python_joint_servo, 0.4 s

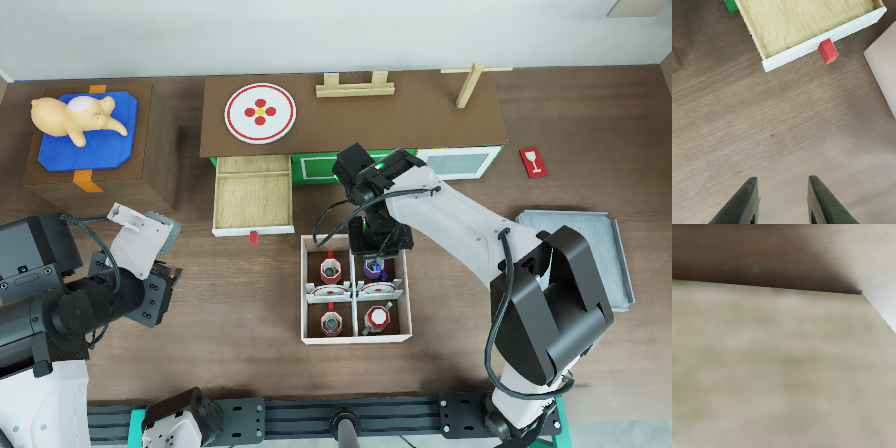R joints 33 112 83 -67 -4 29, 274 -53 79, -14 0 -99, 7 -100 -1, 13. L joints 19 57 62 -72 21 39, 213 261 231, 46 -21 -86, -40 -92 1, 22. Camera 68 28 791, 35 -1 -94, -3 -100 0
right.servo_j([0.582, 1.954, 1.441, -1.163, -0.070, 0.512])
right.gripper.move(0.013)
left.servo_j([0.325, 0.992, 1.075, -1.256, 0.362, 0.682])
left.gripper.move(0.022)

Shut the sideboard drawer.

right.servo_j([0.581, 1.922, 1.432, -1.157, -0.069, 0.511])
right.gripper.move(0.023)
left.servo_j([0.252, 0.950, 1.007, -1.178, 0.317, 0.568])
left.gripper.move(0.018)
